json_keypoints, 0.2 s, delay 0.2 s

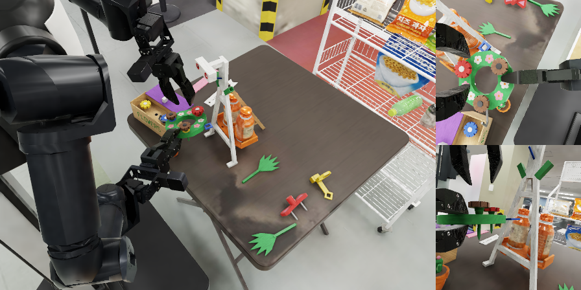R 303 -21 8, 88 46 -12, 0 -26 -97, 16. L 355 12 85, 16 -26 -95, -41 86 -30, 50. Camera -38 -644 820, 39 49 -78, 78 -63 0
{"right": {"points": [197.6, -76.1, 23.1, 303.3, -16.4, 25.6, 303.2, -25.7, -9.2]}, "left": {"points": [335.7, 42.9, 199.4, 340.6, 41.9, 74.5, 369.0, -18.2, 95.5]}}

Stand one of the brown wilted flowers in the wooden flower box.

{"right": {"points": [197.6, -76.0, 23.0, 303.2, -18.4, 18.0, 303.2, -23.5, -1.3]}, "left": {"points": [297.9, 4.3, 205.9, 305.3, 11.1, 81.5, 326.8, -51.7, 98.2]}}
